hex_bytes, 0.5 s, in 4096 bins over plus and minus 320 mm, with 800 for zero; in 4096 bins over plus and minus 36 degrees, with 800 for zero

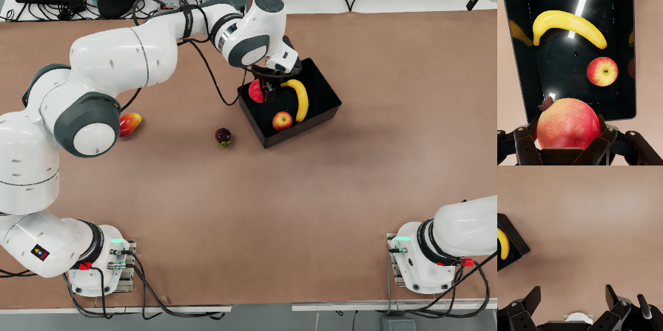R 593 574 627, 1 99 -11, 100 -1 -4, 89. L 33 854 577, -2 100 0, 34 0 -94, 78. Camera 1034, -1 94 34, 100 1 0

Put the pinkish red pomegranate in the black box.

8008008008008008000128077FDA8480080080093E
